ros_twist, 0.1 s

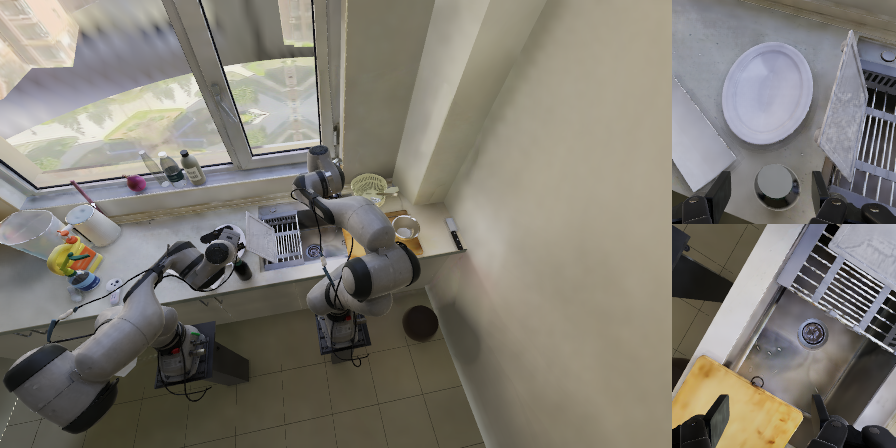R 374 -344 340, 1 3 -100, 85 52 2, 67. L 277 77 265, 52 16 -84, 32 -95 1, 66. Camera -376 -274 1322, 56 -10 -82, -18 -98 0

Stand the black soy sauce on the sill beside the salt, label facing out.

right_twist: {linear: {x: -0.004, y: -0.003, z: 0.000}, angular: {x: -0.02, y: 0.02, z: -0.01}}
right_gripper: {position: 0.066}
left_twist: {linear: {x: -0.016, y: -0.006, z: -0.005}, angular: {x: 0.00, y: 0.00, z: 0.00}}
left_gripper: {position: 0.066}
